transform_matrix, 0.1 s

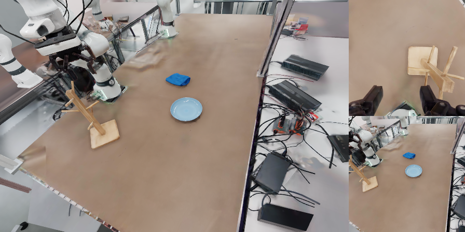R 257 271 391, 0 0 -100, 78 -62 0, 56. Camera 588 880 734, -55 -35 -76, -41 91 -11
matrix: 0.624 0.781 0.000 0.257 0.781 -0.624 -0.003 0.271 -0.002 0.002 -1.000 0.391; gripper: 0.056

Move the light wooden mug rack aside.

matrix: 0.649 0.761 0.007 0.269 0.761 -0.649 -0.002 0.257 0.003 0.006 -1.000 0.387; gripper: 0.057
